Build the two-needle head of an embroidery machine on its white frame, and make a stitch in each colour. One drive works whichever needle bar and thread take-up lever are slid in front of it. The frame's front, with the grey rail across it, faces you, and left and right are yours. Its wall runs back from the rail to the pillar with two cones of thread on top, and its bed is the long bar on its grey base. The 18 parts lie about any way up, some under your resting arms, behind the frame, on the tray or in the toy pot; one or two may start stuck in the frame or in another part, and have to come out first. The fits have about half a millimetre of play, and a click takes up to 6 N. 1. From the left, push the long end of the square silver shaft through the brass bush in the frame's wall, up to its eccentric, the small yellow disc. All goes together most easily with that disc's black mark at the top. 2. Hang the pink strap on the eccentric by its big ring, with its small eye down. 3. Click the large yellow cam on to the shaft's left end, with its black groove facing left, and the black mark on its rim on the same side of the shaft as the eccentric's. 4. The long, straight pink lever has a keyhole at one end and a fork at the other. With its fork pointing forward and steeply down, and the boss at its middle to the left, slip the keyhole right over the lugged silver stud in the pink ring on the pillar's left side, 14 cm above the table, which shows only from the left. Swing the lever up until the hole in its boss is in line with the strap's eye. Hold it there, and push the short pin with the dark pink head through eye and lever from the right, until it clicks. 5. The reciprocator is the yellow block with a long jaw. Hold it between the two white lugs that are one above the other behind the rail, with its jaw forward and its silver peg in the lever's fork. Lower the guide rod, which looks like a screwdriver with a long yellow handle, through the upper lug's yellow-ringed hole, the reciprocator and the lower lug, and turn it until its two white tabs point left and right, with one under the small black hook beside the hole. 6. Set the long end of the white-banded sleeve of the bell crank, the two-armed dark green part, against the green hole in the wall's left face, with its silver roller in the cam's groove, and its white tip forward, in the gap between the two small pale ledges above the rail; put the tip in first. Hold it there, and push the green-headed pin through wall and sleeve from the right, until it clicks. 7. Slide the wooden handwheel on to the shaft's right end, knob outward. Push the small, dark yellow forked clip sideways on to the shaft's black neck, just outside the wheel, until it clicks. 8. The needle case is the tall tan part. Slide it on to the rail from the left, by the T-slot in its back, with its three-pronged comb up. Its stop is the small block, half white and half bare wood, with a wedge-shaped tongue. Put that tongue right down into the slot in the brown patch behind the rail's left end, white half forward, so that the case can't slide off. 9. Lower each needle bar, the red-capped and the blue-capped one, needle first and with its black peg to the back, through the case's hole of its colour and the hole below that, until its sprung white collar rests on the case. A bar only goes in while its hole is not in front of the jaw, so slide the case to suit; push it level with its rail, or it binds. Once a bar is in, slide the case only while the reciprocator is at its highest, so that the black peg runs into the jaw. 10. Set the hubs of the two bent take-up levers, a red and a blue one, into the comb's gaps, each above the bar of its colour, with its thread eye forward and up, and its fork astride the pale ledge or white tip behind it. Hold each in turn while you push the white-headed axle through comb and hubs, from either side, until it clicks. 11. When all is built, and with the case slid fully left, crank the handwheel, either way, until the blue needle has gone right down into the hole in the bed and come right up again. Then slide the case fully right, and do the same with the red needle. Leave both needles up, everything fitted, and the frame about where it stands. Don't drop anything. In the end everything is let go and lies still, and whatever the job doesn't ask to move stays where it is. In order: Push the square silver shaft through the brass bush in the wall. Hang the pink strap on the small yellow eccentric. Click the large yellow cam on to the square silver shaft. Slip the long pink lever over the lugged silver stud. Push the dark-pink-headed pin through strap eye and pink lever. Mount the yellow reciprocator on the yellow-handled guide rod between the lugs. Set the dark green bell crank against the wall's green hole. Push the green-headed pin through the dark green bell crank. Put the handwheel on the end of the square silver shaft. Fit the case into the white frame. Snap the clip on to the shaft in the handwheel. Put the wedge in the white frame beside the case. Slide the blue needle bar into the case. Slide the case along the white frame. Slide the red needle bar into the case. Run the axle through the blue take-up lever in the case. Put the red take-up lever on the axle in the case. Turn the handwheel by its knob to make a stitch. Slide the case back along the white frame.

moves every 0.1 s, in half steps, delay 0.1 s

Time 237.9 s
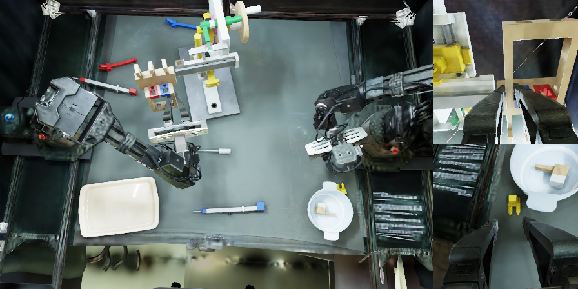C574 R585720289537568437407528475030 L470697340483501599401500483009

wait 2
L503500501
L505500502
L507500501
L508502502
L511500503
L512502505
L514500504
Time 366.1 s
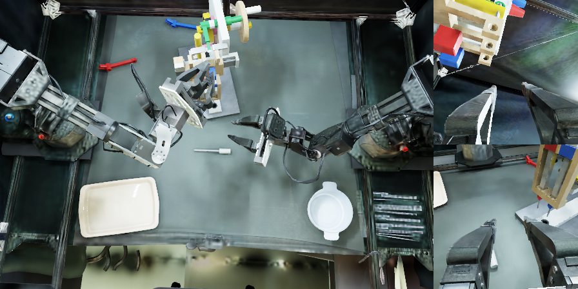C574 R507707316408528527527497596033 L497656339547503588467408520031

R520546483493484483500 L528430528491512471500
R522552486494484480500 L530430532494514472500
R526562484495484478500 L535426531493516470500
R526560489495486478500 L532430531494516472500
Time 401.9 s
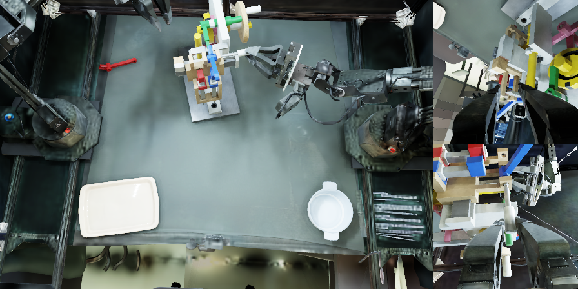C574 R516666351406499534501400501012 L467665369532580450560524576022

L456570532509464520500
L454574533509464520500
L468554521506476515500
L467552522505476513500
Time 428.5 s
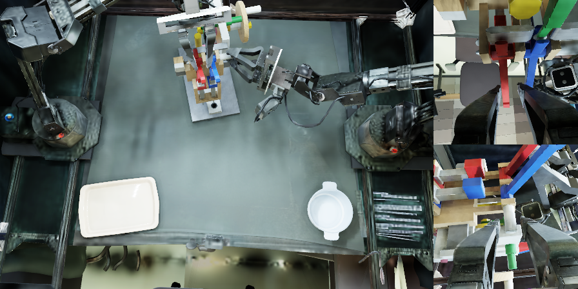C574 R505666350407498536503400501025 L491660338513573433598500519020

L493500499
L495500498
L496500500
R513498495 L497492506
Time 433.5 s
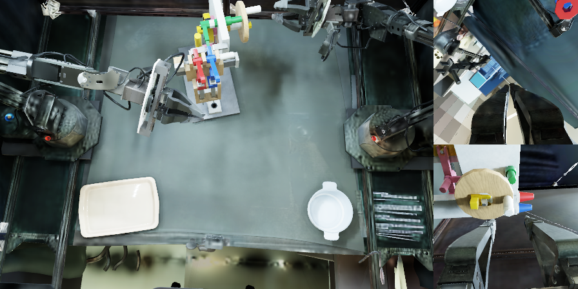C574 R534668381400500500500400499035 L492652307596520480529431566000

R501498506 L484558529511474499500
L481558528512476501500
L475564538516472501500
L477554530514478501500
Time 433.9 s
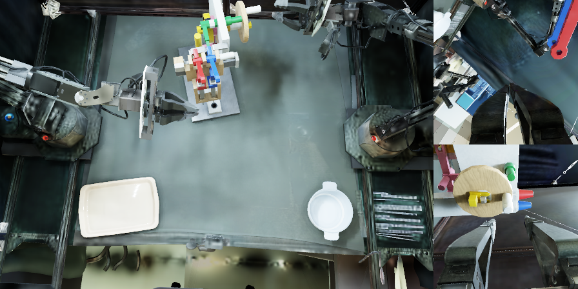C574 R534668382400500501500400499035 L489660313598519496517428568000

L474554532517478502500
L471558540521474500500
L476552531521478500500
L473550535521478500500
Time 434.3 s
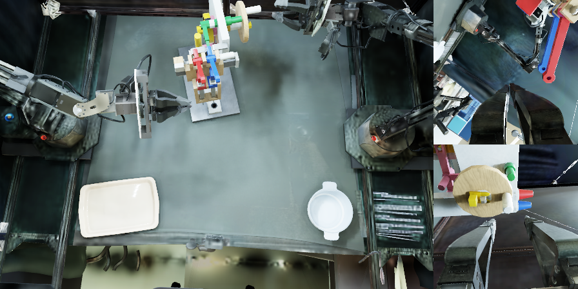C574 R534668382400499501501400499035 L484668321597518516503423564000

L468554542525474500500
L474546532521480500500
L470546534524480499500
L465548546529476498500
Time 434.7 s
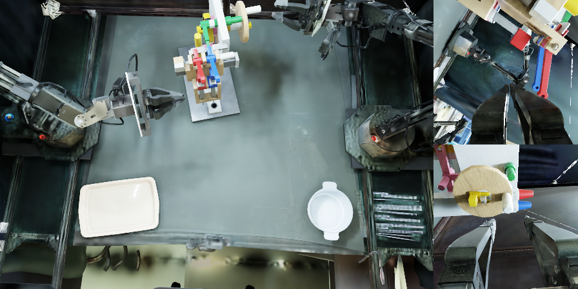C574 R534668382400500501500400499035 L479675329593515532493418557000

L464550548534474496500
L471546543534478496500
L481538528529486498500
L492536515523494501500
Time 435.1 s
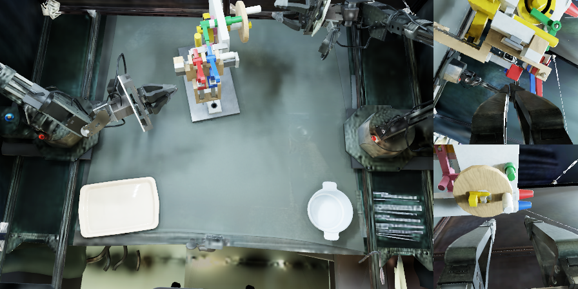C574 R534668382400500501500400499035 L474682338587506549482412543000

L500538509517498502500
L503536510515498503500
L501532511514498504500
L500528509514498504500
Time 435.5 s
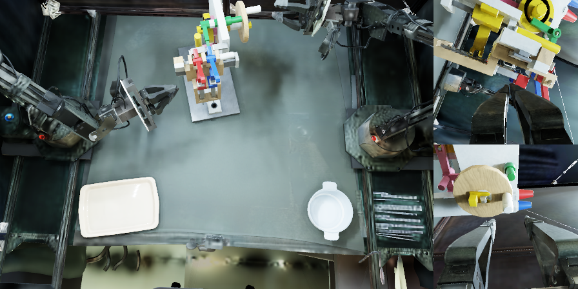C574 R534668382400500501500400499035 L475686340586503552480410538000

L501524506511500503500
L500524504511500503500
L499522507511500503500
L499522507511500503500
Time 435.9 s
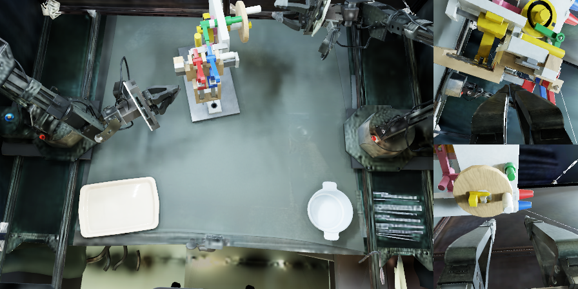C574 R534668382400500501500400499035 L475689341585501553479409536000

L497516504509500504500
L496514502507502505500
L496510497506502503500
L495510498506502503500
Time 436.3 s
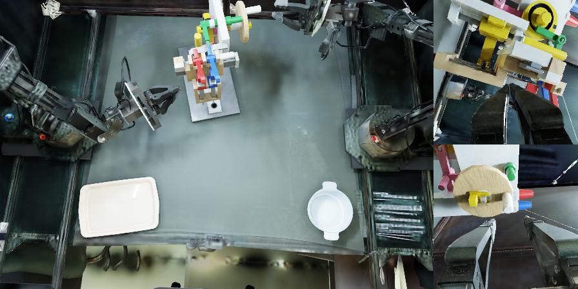C574 R534668382400500501500400499035 L476690342584501554479409534000

L495508498507502505500
L495508498507502505500
L496508497506502503500
L498504496
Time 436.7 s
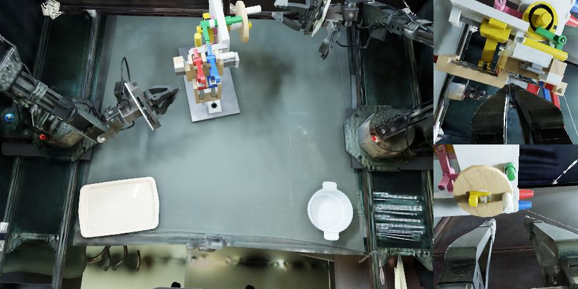C574 R534668382400500501500400499035 L475691342584501554480408533000

hold
hold
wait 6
R479498500
R462498500
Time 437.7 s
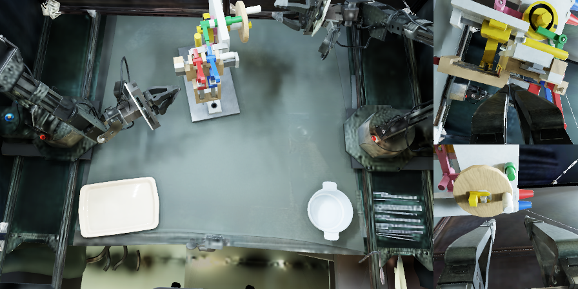C574 R533668382400500501500400500035 L475691342584500554480407532000

R463500499
R465498498
R468498499
R470498498
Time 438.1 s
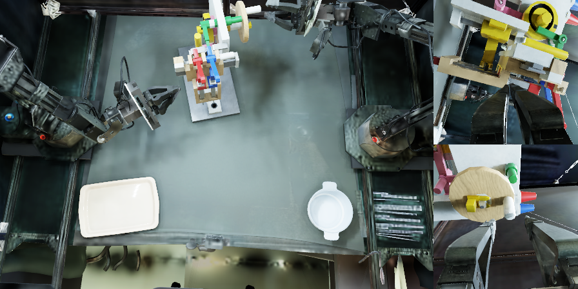C574 R527669382400500501500400500035 L475691342584500554480407532000

R472498499
R478496501
R479496500
R478496498
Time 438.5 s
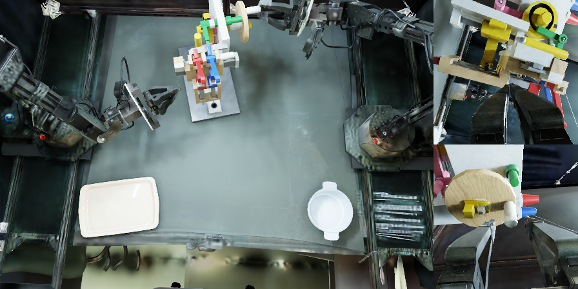C574 R524669383400500501500400500035 L475691342585500553481407532000

R478498498
R478496498
R485496497500498500465
R492496498500498500465
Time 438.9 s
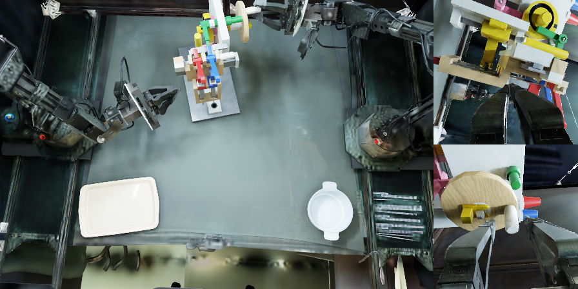C574 R521669382400500501500400500022 L475691342585500553481407532000

R496496497500500500479
R495498496500500500486
R496498497500498500486
R497498495500498500486
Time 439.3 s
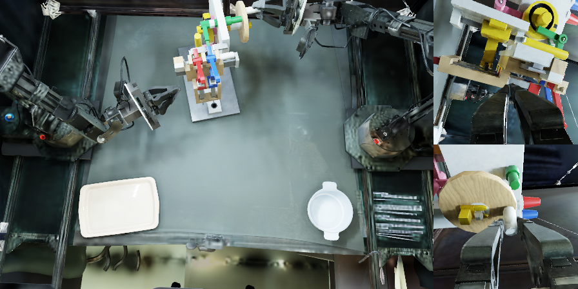C574 R521668383400500501500400501016 L475691342585500553481407532000

R497500495
R497500495
R498498496
R498498496
R498498496
R498498496
R498498496
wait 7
R495500507
R493502517
R493506529
R493510529
